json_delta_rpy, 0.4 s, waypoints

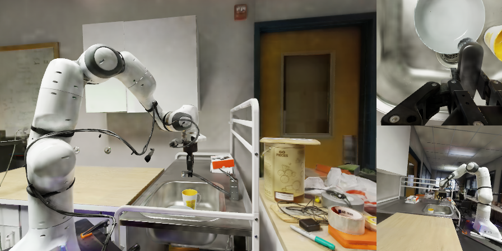R 562 -75 272, 0 0 -100, 80 60 0, 26. Camera -134 -677 557, 75 66 -4, 66 -75 -1

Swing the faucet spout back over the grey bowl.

{"arm": {"position": {"x": -9.5, "y": -7.5, "z": -4.3}, "rotation": {"roll": -0.3, "pitch": 0.4, "yaw": 2.5}, "grip": 0.59}}
